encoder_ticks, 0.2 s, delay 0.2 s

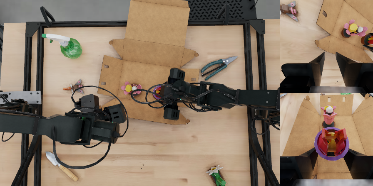R joints -11 99 41 10 -1 -1, 71 -66 47, 10 65 -75, 99 -16 0, 55. L joints -8 94 62 -48 -14 -112, -9 136 100, 21 -22 -95, 22 -94 26, 29. Camera -1 -3 847, 9 2 -100, 0 -100 -2
1926,3180,2515,2160,2036,2036,55,1952,3119,2758,1504,1888,777,29

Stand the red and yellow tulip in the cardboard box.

1912,3260,2494,2263,2027,2023,14,2110,3123,2782,1325,1966,469,28
